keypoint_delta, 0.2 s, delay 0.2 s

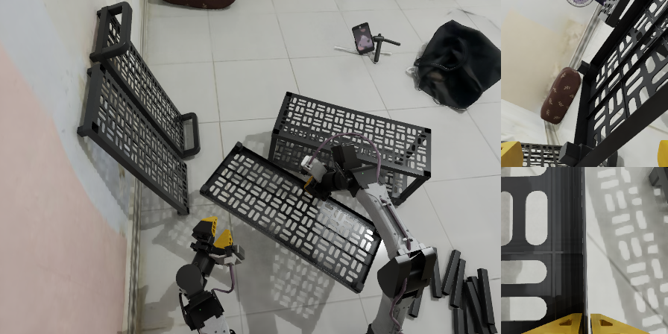R 233 890 484, -48 82 31, 52 -2 85, 3. L -44 830 312, 36 0 93, 46 87 -18, 68. Camera 1100, 4 85 52, 100 -5 0

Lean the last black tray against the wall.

R508477482508499513507501502 L527503490510516488561488478
